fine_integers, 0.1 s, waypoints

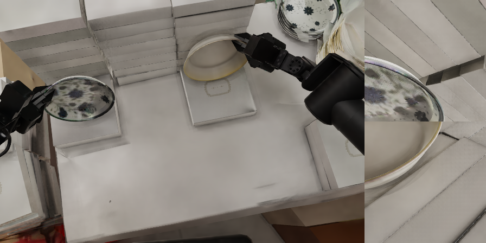R 654 -172 206, 69 52 -51, 73 -48 49, 6. L 544 327 211, 69 -38 -61, -65 -69 -31, 4. Camera 221 14 987, 28 -2 -96, -8 -100 0
65359,-17190,20556,-21992,-15955,-15442,584,54362,32669,21069,25022,-12153,13618,375

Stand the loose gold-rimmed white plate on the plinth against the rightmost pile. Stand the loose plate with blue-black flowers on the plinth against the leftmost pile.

66782,-17020,19291,-22003,-15875,-15558,0,60400,35853,20016,24527,-13776,14688,0
